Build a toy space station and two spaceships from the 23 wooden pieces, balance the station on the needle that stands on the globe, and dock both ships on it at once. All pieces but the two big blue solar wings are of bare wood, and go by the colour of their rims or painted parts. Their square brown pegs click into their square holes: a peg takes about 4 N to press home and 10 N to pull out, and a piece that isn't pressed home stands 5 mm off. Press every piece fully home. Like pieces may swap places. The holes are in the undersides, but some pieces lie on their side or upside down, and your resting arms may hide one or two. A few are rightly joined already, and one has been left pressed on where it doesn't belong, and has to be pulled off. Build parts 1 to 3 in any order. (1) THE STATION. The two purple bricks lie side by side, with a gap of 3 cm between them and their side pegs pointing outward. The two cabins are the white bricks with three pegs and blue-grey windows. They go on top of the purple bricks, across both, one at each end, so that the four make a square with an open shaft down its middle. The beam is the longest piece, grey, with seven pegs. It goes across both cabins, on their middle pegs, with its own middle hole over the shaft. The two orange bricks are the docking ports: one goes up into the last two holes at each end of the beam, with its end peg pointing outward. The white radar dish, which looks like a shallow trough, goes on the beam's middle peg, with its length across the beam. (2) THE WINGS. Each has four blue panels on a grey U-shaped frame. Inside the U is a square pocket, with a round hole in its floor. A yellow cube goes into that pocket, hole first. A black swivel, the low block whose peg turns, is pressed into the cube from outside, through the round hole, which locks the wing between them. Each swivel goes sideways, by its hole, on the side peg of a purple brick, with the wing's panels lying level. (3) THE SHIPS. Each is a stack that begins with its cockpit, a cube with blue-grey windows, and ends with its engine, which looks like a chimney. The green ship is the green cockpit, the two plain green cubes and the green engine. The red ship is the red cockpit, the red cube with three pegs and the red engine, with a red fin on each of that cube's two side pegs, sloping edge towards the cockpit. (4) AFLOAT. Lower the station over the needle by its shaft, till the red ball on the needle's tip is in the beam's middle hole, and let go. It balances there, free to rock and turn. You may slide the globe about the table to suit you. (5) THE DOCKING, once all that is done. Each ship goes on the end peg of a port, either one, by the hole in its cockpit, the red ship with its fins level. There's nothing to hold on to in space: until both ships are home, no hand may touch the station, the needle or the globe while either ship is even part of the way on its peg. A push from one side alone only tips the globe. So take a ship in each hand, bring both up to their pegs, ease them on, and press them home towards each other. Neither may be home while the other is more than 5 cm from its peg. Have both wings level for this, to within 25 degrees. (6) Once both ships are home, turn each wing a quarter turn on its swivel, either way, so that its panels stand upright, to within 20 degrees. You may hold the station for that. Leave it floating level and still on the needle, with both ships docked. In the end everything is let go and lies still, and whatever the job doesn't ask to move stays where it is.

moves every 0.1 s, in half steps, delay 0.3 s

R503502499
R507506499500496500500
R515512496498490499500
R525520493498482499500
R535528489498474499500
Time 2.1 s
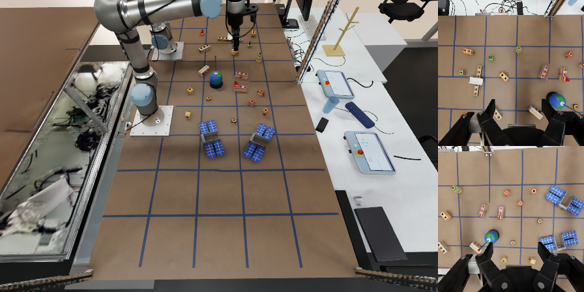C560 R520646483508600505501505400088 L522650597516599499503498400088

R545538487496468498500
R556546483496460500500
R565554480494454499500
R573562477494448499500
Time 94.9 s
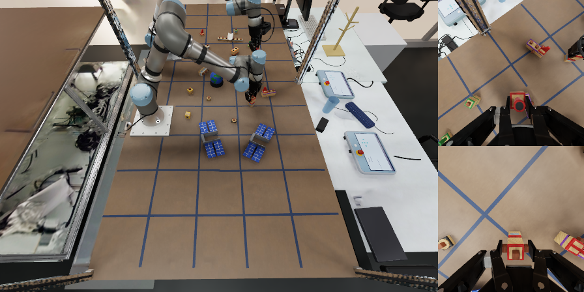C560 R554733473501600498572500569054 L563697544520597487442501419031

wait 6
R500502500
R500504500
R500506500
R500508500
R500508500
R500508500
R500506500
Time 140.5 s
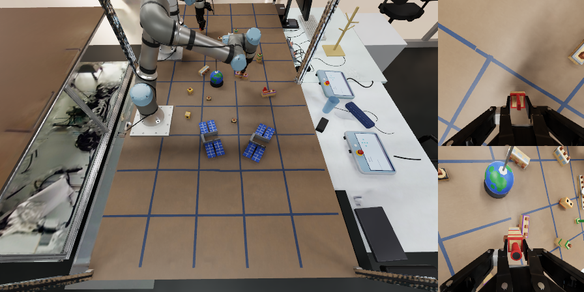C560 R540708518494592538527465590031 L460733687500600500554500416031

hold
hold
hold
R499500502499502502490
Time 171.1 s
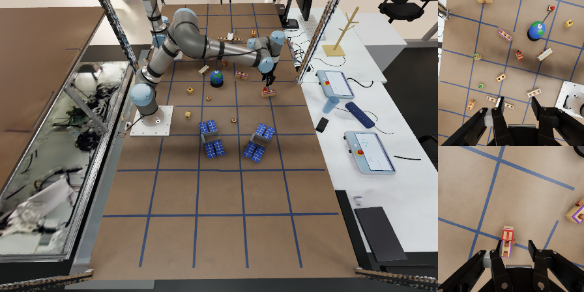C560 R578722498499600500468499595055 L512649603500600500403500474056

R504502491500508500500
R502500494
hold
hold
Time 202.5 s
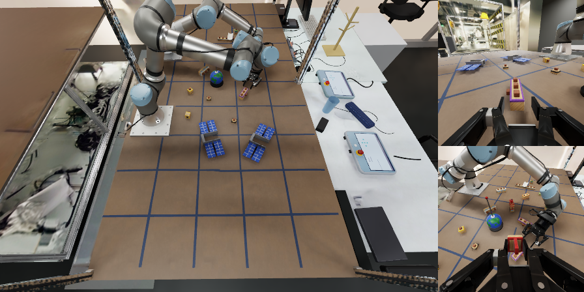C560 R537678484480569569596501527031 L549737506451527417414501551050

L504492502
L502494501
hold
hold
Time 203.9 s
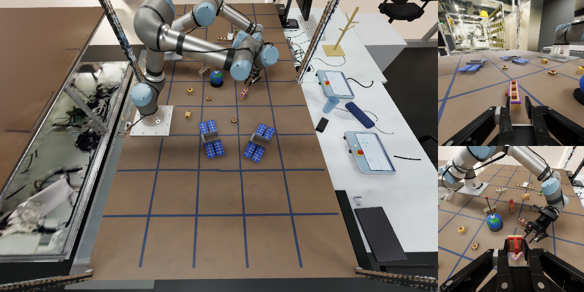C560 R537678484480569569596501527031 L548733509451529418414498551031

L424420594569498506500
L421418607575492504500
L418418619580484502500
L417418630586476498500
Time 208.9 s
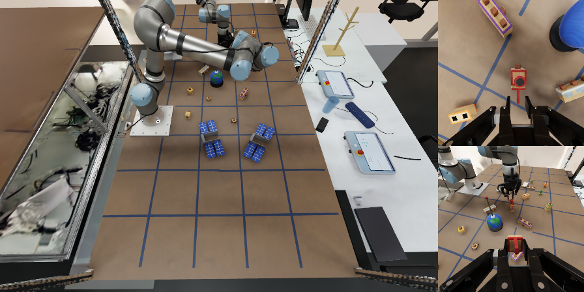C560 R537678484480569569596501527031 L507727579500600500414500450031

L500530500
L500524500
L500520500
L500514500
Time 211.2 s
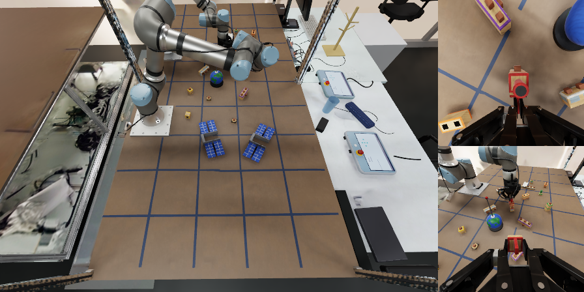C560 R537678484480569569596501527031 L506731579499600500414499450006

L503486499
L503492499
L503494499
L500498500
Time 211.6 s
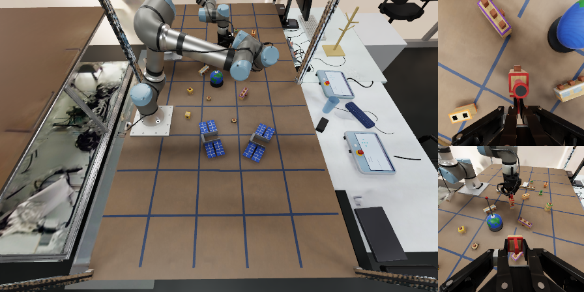C560 R537678484480569569596501527031 L506725579499600500414499450006

hold
hold
hold
hold
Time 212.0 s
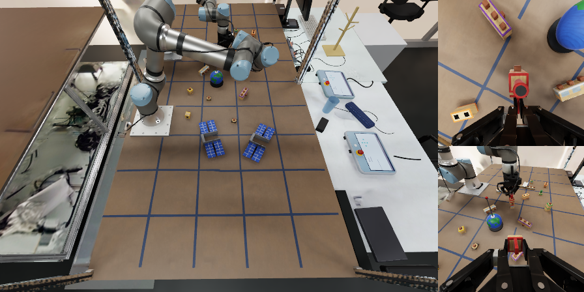C560 R537678484480569569596501527031 L507724579500600500413500450006

L506502485496500498494
L525498448485500494494
L550488391468500488494
L577474328449504482494
L592454274431506479494
L576458311441506481494
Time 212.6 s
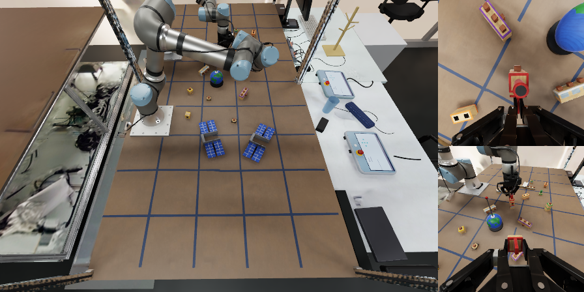C560 R537678484480569569596501527031 L508724576501600498414500450006

L573440287434510480494
L564426279430514480494
L554412271427516481494
L541408285430518485494
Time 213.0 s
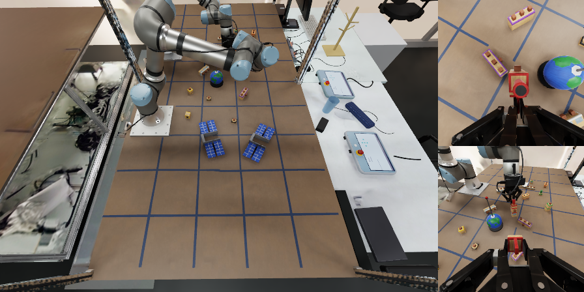C560 R537678484480569569596501527031 L517720554509596474413495452006

L529422329444516489494
L515444385462512492494
L507466433477508497494
L504482465490504498494
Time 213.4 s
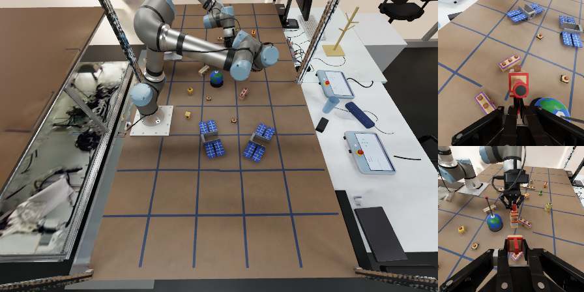C560 R537678484480569569596501527031 L524711528513584447409489459006

L503492484
L503498493
L502500496
hold
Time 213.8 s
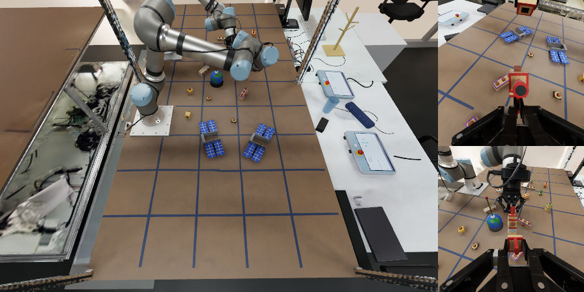C560 R537678484480569569596501527031 L525705517513576437408486465006

hold
hold
hold
R493524532502496510490
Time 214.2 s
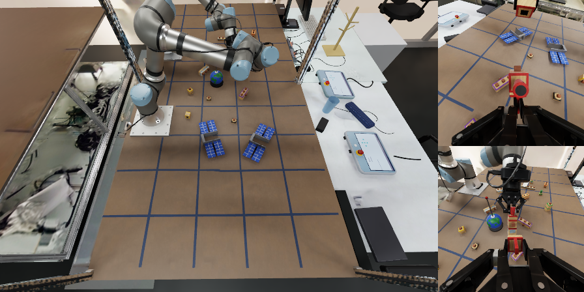C560 R537678484480569569596501527031 L525705516513576437407486465006

R476568594505488524490
R465592625506484531490
R469582611505486528490
R476558579503490519490
R485534544502494512490
R492518523499498506490
R496510509
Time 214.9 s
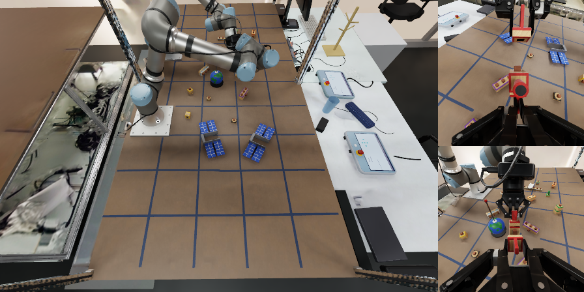C560 R534686496470565569594510532031 L526705516513576437407486465006

R498504504
R499502502
hold
hold
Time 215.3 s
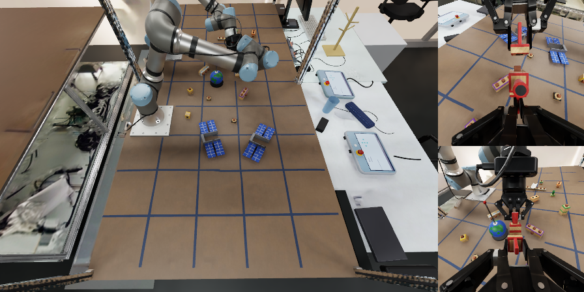C560 R532689500466564569593513534031 L526705516513576437407486465006

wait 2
R501504503
R499508508
R497512512502500501490
R496514514
R495516515
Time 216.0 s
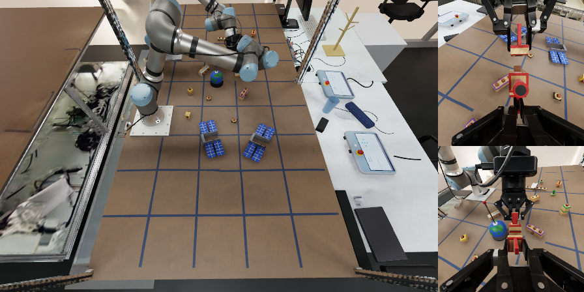C560 R532689500466564569593513534031 L525705516513576437407486465006

R496514514
R497512512
R498510510
R496508509
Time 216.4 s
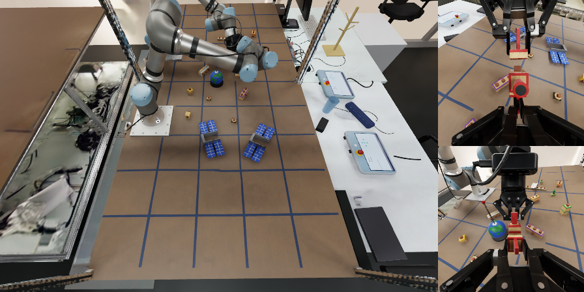C560 R532691501466564569593513534031 L525705516513576437407486465006

R497506507
R498504506
R498502506
R498502504
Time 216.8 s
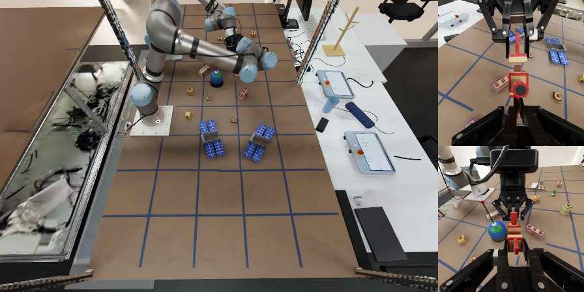C560 R532692503466564569593513534031 L525705516513576437407486465006

R498502504
R498502504
R498502504
hold
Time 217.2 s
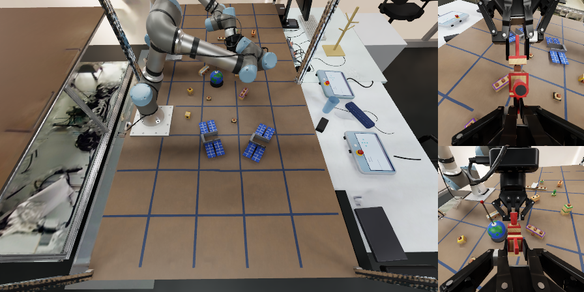C560 R532693503466563569593514534031 L525705516513576437407486465006

R499502502
hold
R499502502
hold
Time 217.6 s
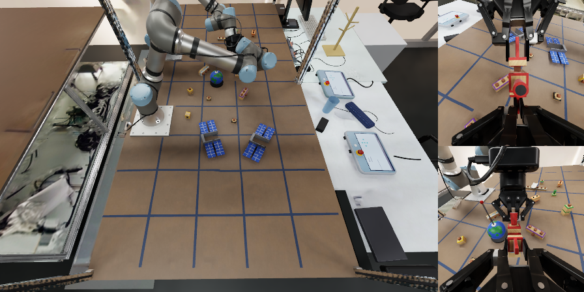C560 R531693504466563569593514534031 L525705516513576437407486465006

hold
R499502502
R499502502
R498504504
R498504504
R497504503
R496504505
R496502505
R497502503
R498500504
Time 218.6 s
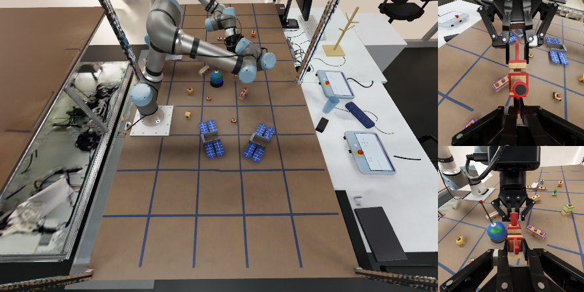C560 R531694504466563569593514534031 L525705516513576437407486465006

hold
R498500504
hold
hold
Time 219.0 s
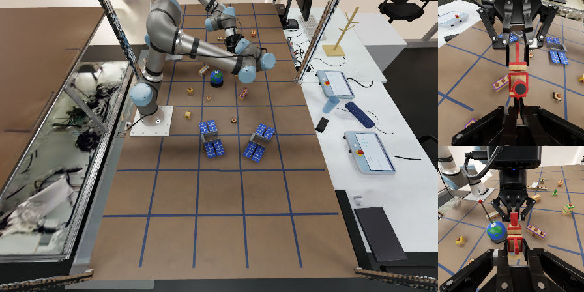C560 R531694505466563569593514534031 L525705516513576437407486465006

hold
R499500502
hold
R499500502
R497500503
hold
R497500503
R497500503
R498500504
R498500504
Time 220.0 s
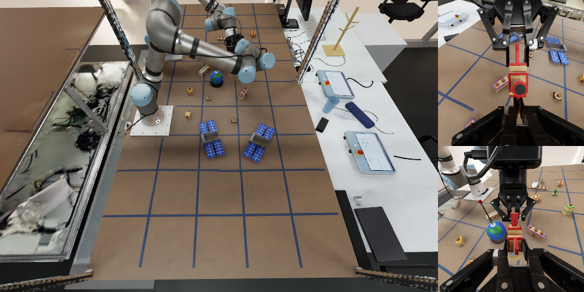C560 R531695505466564569593513534031 L525705517513576437407486465006

R498500504
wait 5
R497500503502500501525
R497500503502500501525
R497500503502500501525
R497500501500500500525
R497500501500498500524
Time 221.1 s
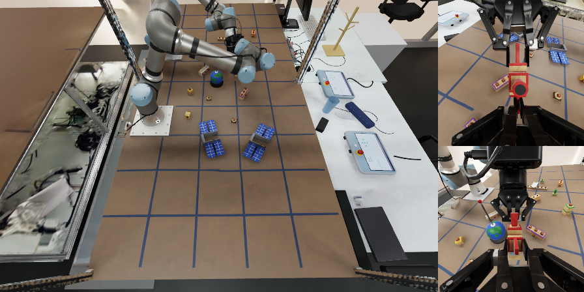C560 R531695505466564569593513534031 L525705517513577437407486465006

R501498498500500500509
hold
hold
hold
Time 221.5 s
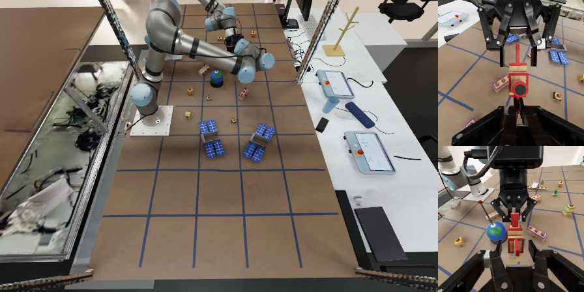C560 R530695506466563570593513534056 L526705517513576437407486465006

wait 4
R510484482
R519466462
R528450445
R533440434
R526454446
R519470462
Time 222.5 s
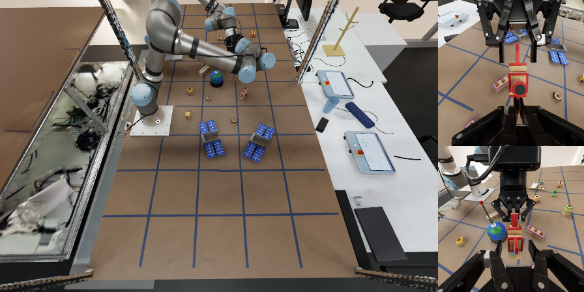C560 R531693504466563570593513534056 L525705516513576437407486465006

R510484478
R505494489
R502500494
hold
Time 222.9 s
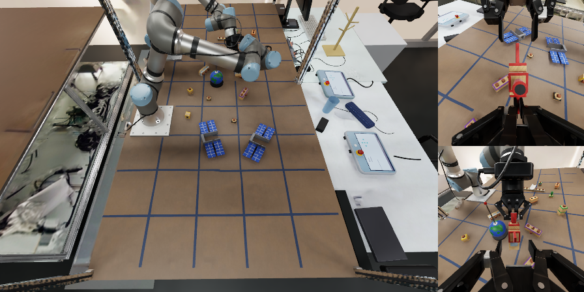C560 R535686497466563570593513534056 L525705516513576437407486465006

R500504500
hold
hold
hold
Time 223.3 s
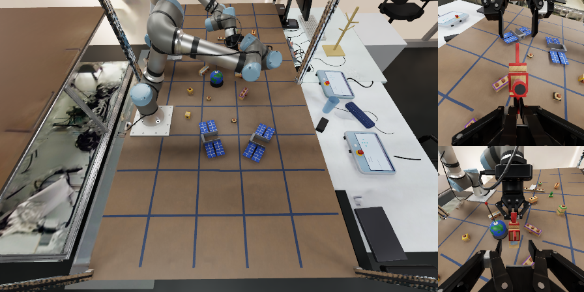C560 R535686496466563570593513534056 L525705516513576437407486465006

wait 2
L501502503
L504506511503504497494
L506512522508508492494
L509522539514514489494
L511530555518518484494
L512538573524524480494
L512544588530530476494
